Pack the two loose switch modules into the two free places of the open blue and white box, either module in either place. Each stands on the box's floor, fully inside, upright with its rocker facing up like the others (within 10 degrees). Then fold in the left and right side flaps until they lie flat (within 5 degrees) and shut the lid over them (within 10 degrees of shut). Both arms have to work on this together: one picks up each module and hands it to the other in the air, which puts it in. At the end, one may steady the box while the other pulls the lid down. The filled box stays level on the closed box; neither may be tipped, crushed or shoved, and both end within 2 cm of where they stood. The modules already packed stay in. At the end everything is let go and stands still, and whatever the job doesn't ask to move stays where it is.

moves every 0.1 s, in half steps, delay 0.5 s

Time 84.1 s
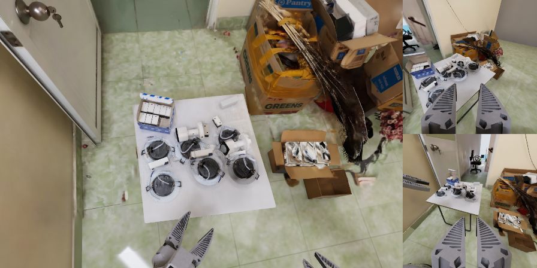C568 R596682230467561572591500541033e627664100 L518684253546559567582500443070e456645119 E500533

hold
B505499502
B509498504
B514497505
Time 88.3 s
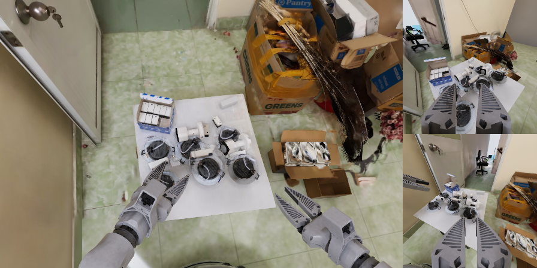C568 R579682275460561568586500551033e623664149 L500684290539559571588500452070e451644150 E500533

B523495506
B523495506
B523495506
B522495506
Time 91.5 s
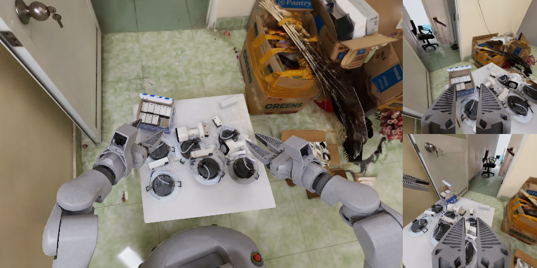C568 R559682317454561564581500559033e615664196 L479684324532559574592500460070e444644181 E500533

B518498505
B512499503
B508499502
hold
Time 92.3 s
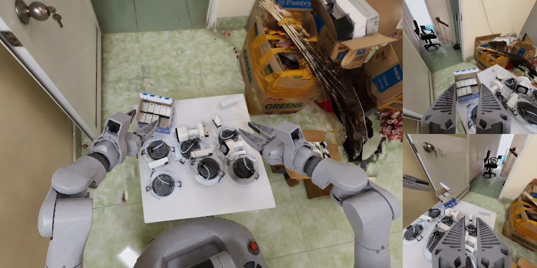C568 R554682326452561563580500560033e613664207 L474684332531559575593500462070e442644188 E500533

R490518515491504494500
R478536528485510490500
R469562557474516479500e519448647
R461582577466522471500e477438682
R465598587463522468500e442436684
R474608593461522467500e414432674
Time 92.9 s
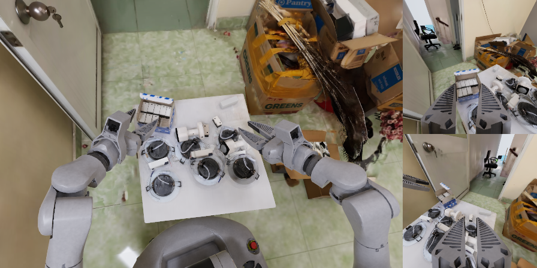C568 R553683327452562563580501560033e613663209 L474684332531559575593500462070e442644188 E500533

R491582587472518474500e431438636
R498540570485510483500e458448589
R501504541496504494500
R499490519
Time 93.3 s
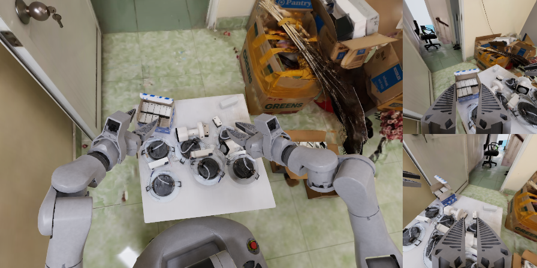C568 R545695331460573555583503556033e615658225 L474684332531559575593500462070e442644188 E500533

R495492507
R495496502
R495496502
R496496500
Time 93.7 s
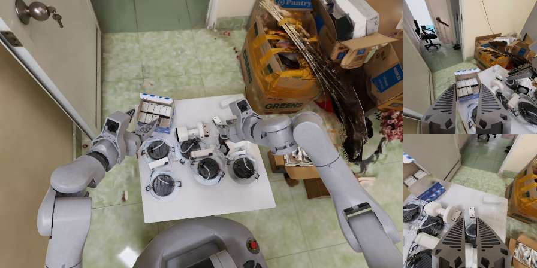C568 R542712341476587543587499549033e605649245 L473684332530559575593500463070e442644188 E500533

R497498501
hold
hold
hold
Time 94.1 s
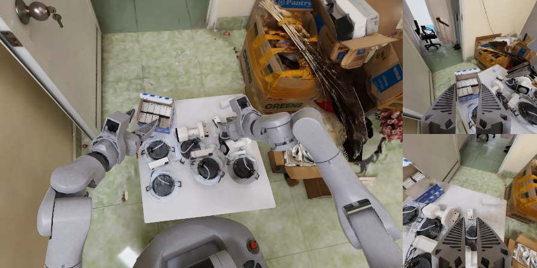C568 R542711343477587543588499548033e604648247 L473684332530559575593500463070e442644188 E500533

hold
R496518511
R490536520
R493540527
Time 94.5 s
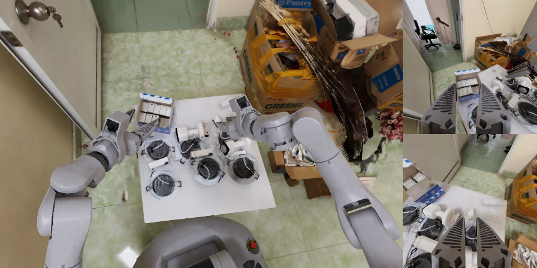C568 R542711343476587543587500548033e604648247 L473684332530559575593500463070e442644188 E500533

R495536528e516484513
R497532525e518482514
R501522529
R504520512500500500478
R500500500500500500478 B500500500
R500500500500500500488
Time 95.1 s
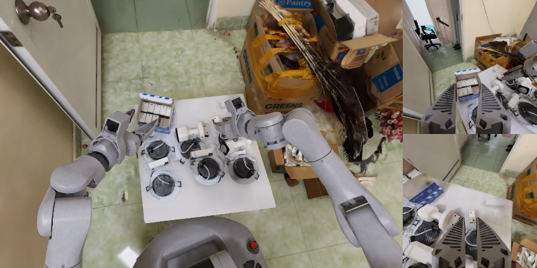C568 R539718345476587543587500549033e604647248 L473684332530559575593500463070e442644188 E500533

R500512496
R503510499
R504504501
R504502501
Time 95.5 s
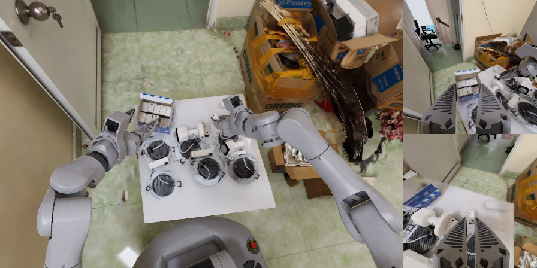C568 R538718349475586544587500549016e605645250 L473683332530559575593500463070e442644188 E500533

R504502501
R506492500501500498533
R507480499501500498533
R514474491498502499520
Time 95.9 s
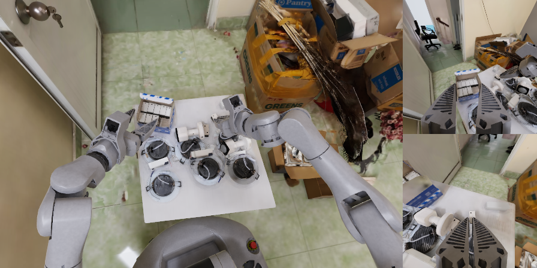C568 R537718348475586544587501549009e605645250 L473683332530559575593500463070e442644188 E500533

R519474484498502499505e530486506
R515490484e529488503
R513494501
R501496503
hold
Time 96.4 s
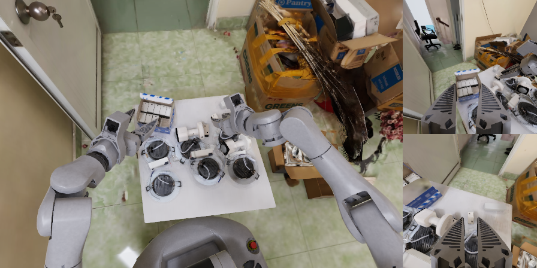C568 R538715349475586545587500549040e606645250 L473683332530559575593500463070e442644188 E500533

hold
hold
hold
hold
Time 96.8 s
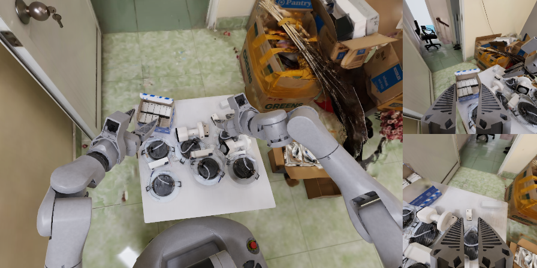C568 R541713347476587544588499548042e609643251 L473683332530559575593500463070e442644188 E500533

hold
R493512508
R485522516498504499500
R486524518
R489520517e494492510
R492520514e503492508
R499514519
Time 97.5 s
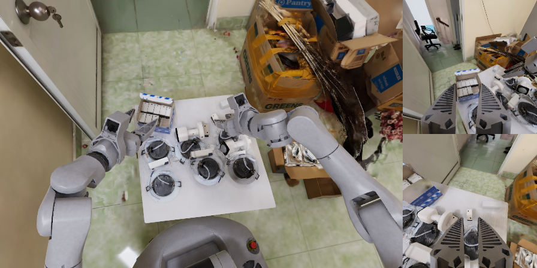C568 R540714347476587544588500548042e609643251 L473683332530559575593500463070e442644188 E500533

R498516516
R499520514
R496512509502500501469
R499504504502500501469
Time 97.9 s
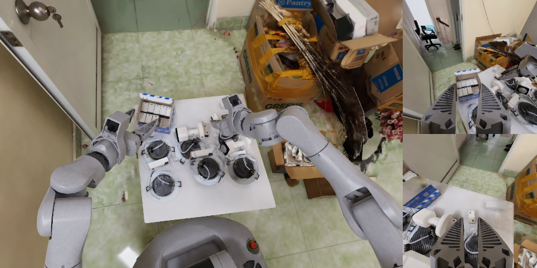C568 R538719349477587543588500547042e606643252 L473683332530559575593500463070e442644188 E500533

R502504501501500498484
R504506500499500497491
R504506500499500497491
R503504499501498498491
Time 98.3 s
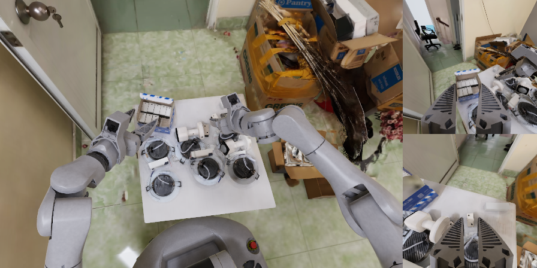C568 R537722352477587544589500546035e605642253 L473683332530559575593500463070e442644188 E500533

R503504499
R501504496
R503504497
R503504499
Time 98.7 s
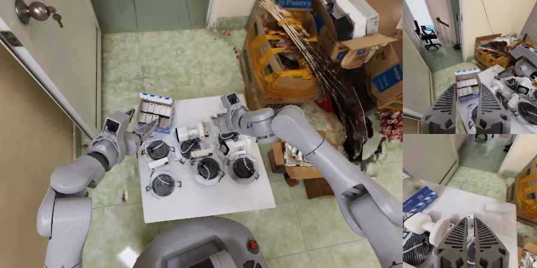C568 R537721352477587544589500546020e605642253 L473683332530559575593500463070e442644188 E500533

R503504499
hold
hold
hold
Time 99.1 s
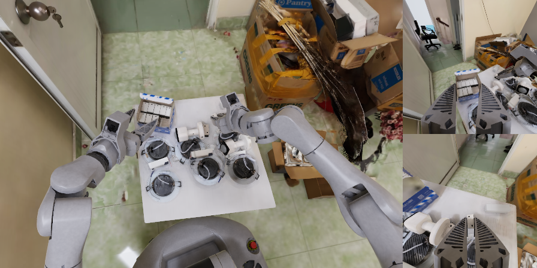C568 R537721352477586545588500547020e605642253 L473683332530559575593500463070e442644188 E500533

R503476499505500504490 L506498491498498488470
R503450497510500506490 L512494481499496476470
R497422490512502513490 L523494464497494460487
R494410483512502518490 L533494451495492448500
R481416467502502538490 L535494445493492441500
R468430451489500554490 L540496443495492438500
R466448441482500562490 L540494443495490438500
R464456438477502562490 L541494441493492437500
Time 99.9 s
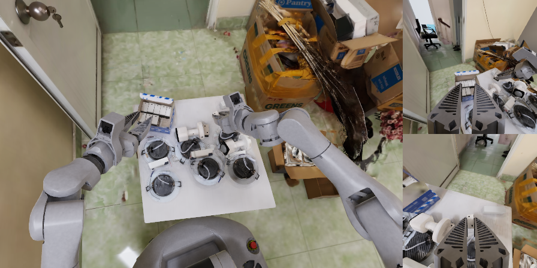C568 R537715352474584549588500547020e610642251 L474681330535555576593490465037e443647185 E500533

R463460436475502563490 L542492444493492437500e559538450
R462458439477502564490e520530435 L539492445495492438500
R463460442476502566490e505540433 L534498442493490437500
R457460435475500568490 L536496443494490435500
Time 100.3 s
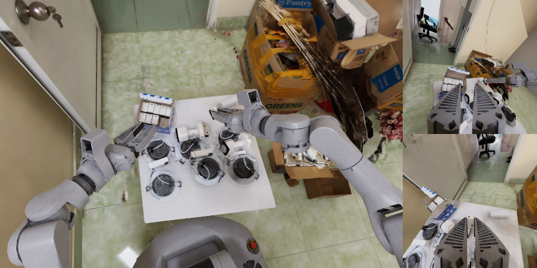C568 R532697346451573549585526546020e623642243 L478678321549539578583453471039e451655176 E500533

R459454441475502568490 L539492445494492435500
R460448445476504566490 L539490445496492436500e576516451
R462448450477504564490 L546490471496492445500e568510465
R464446455477502562490 L543502494492492456500
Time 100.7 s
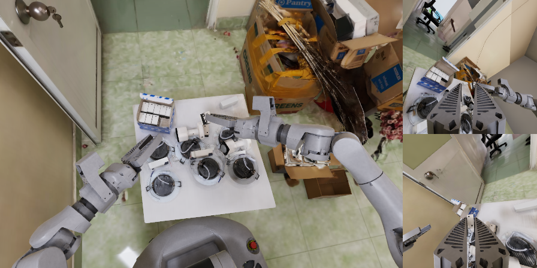C568 R525686336426554541568562541020e631645233 L484674311556521580561424477039e461662167 E500533

R472460467482502549490 L537494521497496475500
R480468479488502536490e460528471 L534492533500500489500e505500515
R490478492494502521490e473518483 L516496526e487500506
R496490499497502507490 L499504508
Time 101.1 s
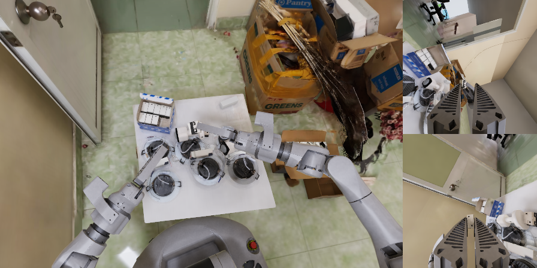C568 R515676322407517534527593526020e628653220 L491670300554495584520404482039e478667159 E500533

R500496504 L497504501
R500494504
R502492505
R502492505
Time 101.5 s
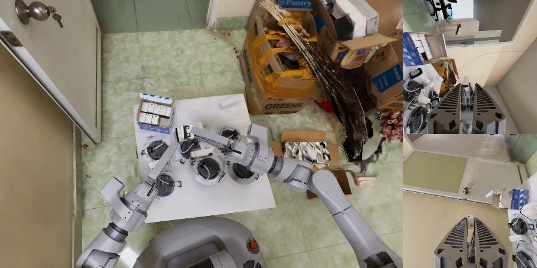C568 R510669316406494533499599517020e622659214 L498669303551488585505401484039e486667159 E500533

R500494504
R500496504
R501498503
hold
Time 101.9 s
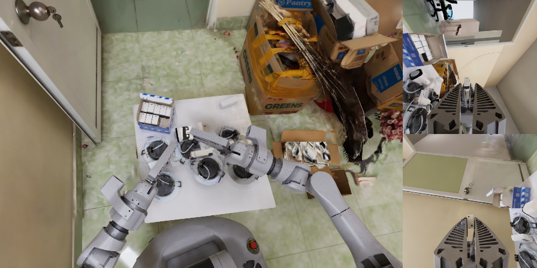C568 R510669315406492534497599516020e620660213 L497669304551489585505401484039e484667159 E500533

L507500516
L515500532
L518496542
L518496542e475498520
L517494537e468498511
L506504528
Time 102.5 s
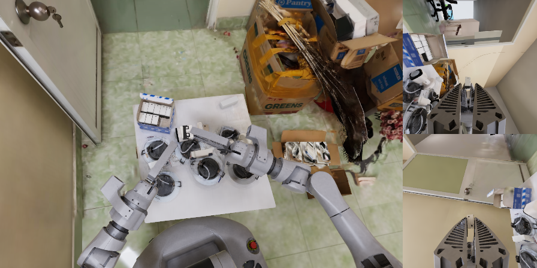C568 R510668315406491534496599516020e620660213 L498669305551489585505401484039e484667159 E500533

L502502516500500500473
L501498507500500500473
L499498502500500500487
L499498502500500500491
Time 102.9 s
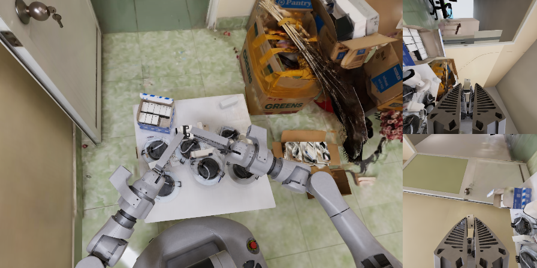C568 R510668315406491534496599516020e620660213 L502668312551488585504401484039e483667163 E500533

L499500502500500500491
L499500502500500500491
hold
hold
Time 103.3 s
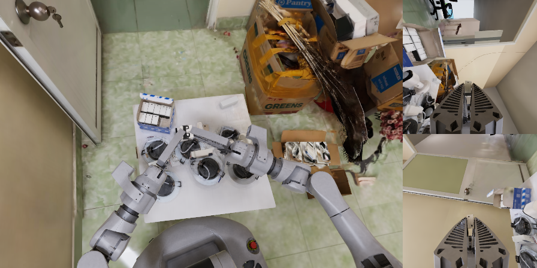C568 R510669316406491534496599516020e620660213 L503669314551488585504401484021e481667164 E500533

R498500499500500500520
R498500499500500500521
R500500500500500500516
hold
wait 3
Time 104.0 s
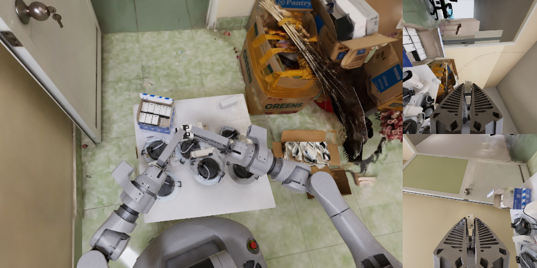C568 R510668316407491534496599516030e620660213 L503668315551488585504401484021e481667164 E500533

R523504492 L487502480
R546506482 L475506460499500502490
R571520479508492490522 L472512474500500526490e448498464
R584532480517484483522 L475518498501502550490e429492478
R562542506530476469513 L463524517503498564490
R534540529540470460500 L467520528502498565490
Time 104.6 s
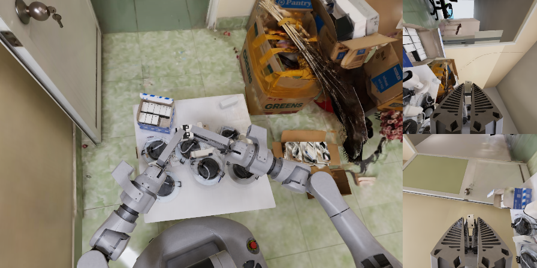C568 R511668316407491535496599516039e621659213 L502669314551489585504401484021e480667164 E500533

R521524549546466460500 L472514532504500564490
R521516556546468460500 L471512534504500564490
R520510562548470461500 L469512535504498566490
R521512560549468464500 L471508536504498564490
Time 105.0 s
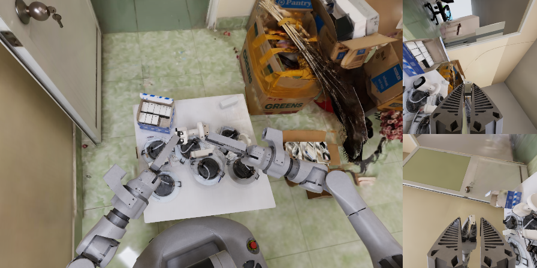C568 R522670312405492530499598522057e628656213 L499671311552497585520403485021e473666159 E500533

R520510562549468464500 L471508534504500564490
R518506563549470464500 L471510534504500564490
R517506561549468464500 L471508536504500564490
R516512556547468463500 L471508536504500564490
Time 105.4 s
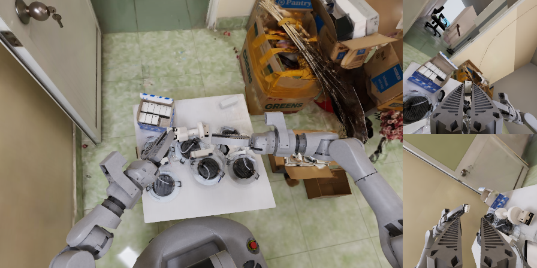C568 R528682316402518505518583552059e627645236 L493678318547523585565426484021e463663163 E500533

R514510557546468465500 L476520544506500556490
R513514553546466465500 L482534551509500549490
R512516552547466463500 L491556555509498527490
R510516549547466463500e493460527 L500564554508498507490
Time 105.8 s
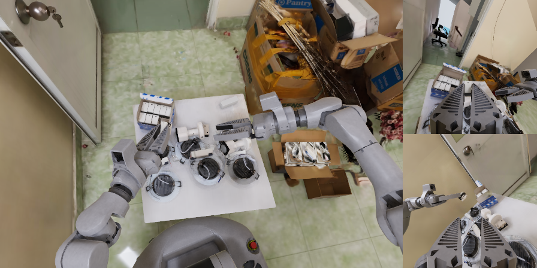C568 R532689324411545492522557579059e622636250 L489683324532540586591462483021e455659169 E500533

R501536541538472464500e486470525 L506556539
R497550544531478465500 L511542526504500500490
R483552526517488474500 L507518514
R476544512507496483500 L505506504
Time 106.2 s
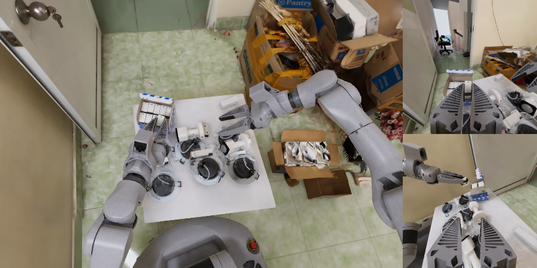C568 R537696332429570491512525596059e616630259 L485690333516546587598498482021e452656177 E500533

R490524509503500493500 L504498501
R497506507
R503498508
R503498508
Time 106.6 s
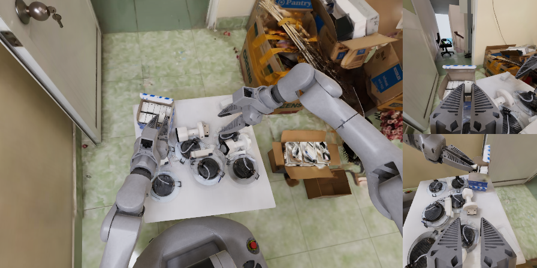C568 R537706338450586497497502600059e613626263 L486700340515543589599501483021e454655181 E500533

R501498507
R501498507
R504498506
R502498505
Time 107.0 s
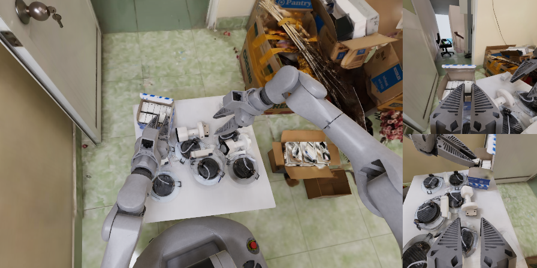C568 R535711339454589497496501600059e608627264 L486700340515543589599501483021e454656181 E500533

R500498504
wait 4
R489518500 L499506502
R479536498 L499514502
R477542493 L498518499
R480542490 L498518495
R485538490 L499514493496500499490
R485536490 L499514491491500501490
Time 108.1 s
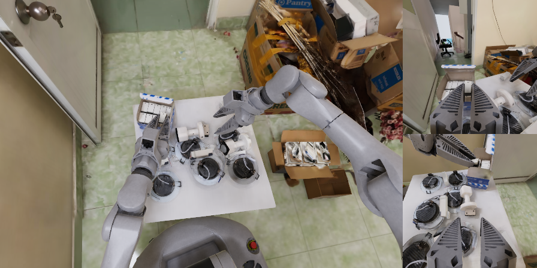C568 R535711339454589498496500600059e608627264 L486700340515542589599501483021e454656181 E500533

R487534490e486502503 L499512497481500503490
R487534490e486500503 L500504506475500503490
R487508499500500500472 L502500512473500502490
R490498498500500500472 L502502512475500503490
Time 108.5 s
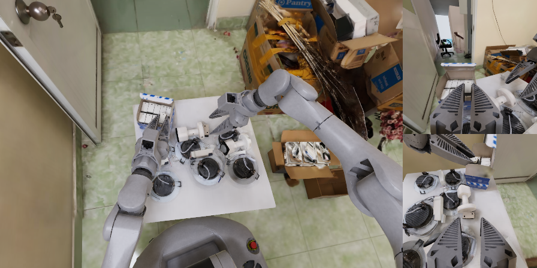C568 R531717341454589499496499600059e603629264 L486703340515542589599501483021e454655182 E500533

R493498495497500501486 L496506509481500503490
R497500497497502501490 L491506507486500503490
R496502494497500501490 L488506504491500501490
R494502493497500501490 L487502501
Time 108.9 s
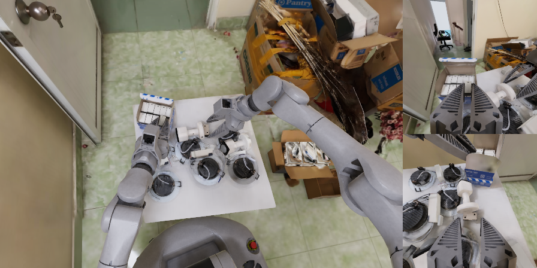C568 R530723339455589499496500600059e601630264 L486706339514552584599501483021e454653186 E500533

R498502495 L494504500
R497498497 L497504497
hold
hold
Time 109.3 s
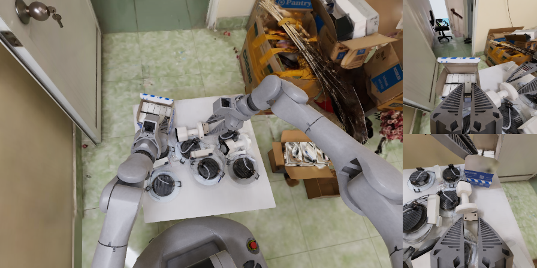C568 R529723340455589499496499600042e600630264 L484707341512564576599501483021e454648196 E500533

hold
hold
hold
hold
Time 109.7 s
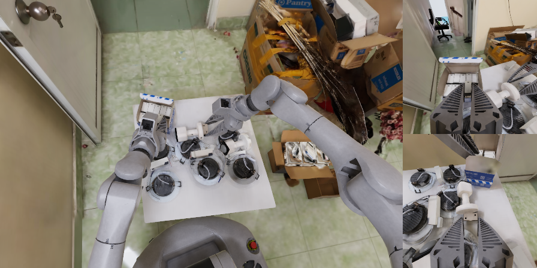C568 R529723339455589498496500600042e600630264 L483707342513565575598501483021e453647197 E500533

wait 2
R502476501500500504490 L500502500500500500514
R503450499500500511490 L500502500500500500507
R507424499501502520490 L495480496
R512416492499502523490 L492458493
R511412468497506533490 L484434474
R502410447496510543490 L478420457
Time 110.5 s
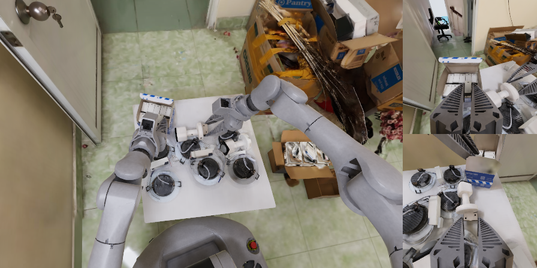C568 R528722339454589498496500600042e601629264 L484707342513565575598500483022e453647197 E500533

R506422425495512550490 L486420438497498481512
R505428413494512552490 L499428426491496464512
R504434405492512553490 L518448428488496450508
R499434405492514553490 L535462434487498441500
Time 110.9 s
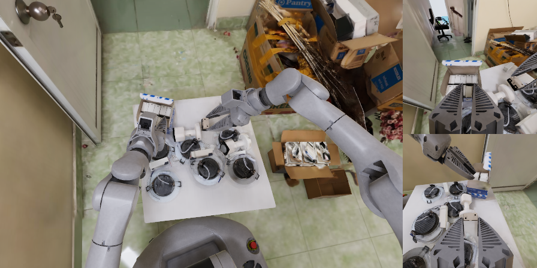C568 R527704338440580499497500600042e613627261 L482701340513565575599500483028e452647196 E500533

R497434406494514553490 L520472439485494440500
R496432403494512553490 L512476438483492439500
R493430409494512553490e538516421 L513474436482494437500e472500452
R491428415494512553490e522534425 L515476435482494437500e483506450
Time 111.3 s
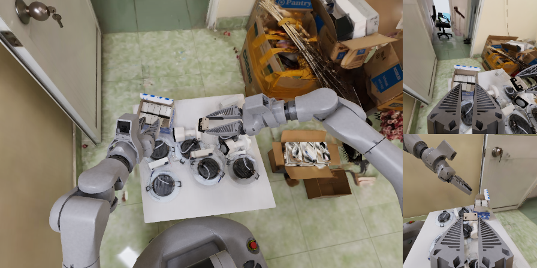C568 R523684328417555502504502600042e632628250 L478686330519564574598487486037e449648191 E500533

R492460423490510541490 L509478441483492439500
R492470445493508529490 L514478443483492439500
R497480475496504516490 L519478443483492439500
R500494489e497518481 L519478443483492439500e481500428
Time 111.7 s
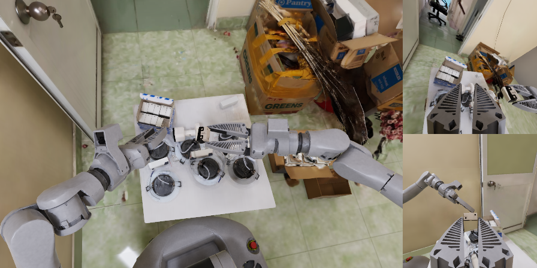C568 R521663310401513511512509599042e647626232 L487676316547555569581442491038e444649182 E500533

Re496516483 L515480441481492439500e476494419
R500516489 L506484442481492441500
R499514491 L512482442483492441500
R500508496 L517482442481492439500
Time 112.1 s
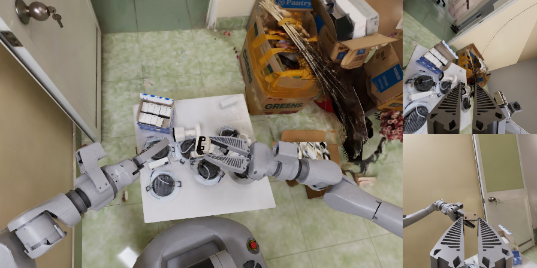C568 R519653298402488516514516598042e650631222 L491667304566536566548412500038e443651172 E500533

L530482463483494446500e521512442
L545486486486496455500e526514463
Re496514488 L540492512493496475500
Re494516487 L536496528497498492500
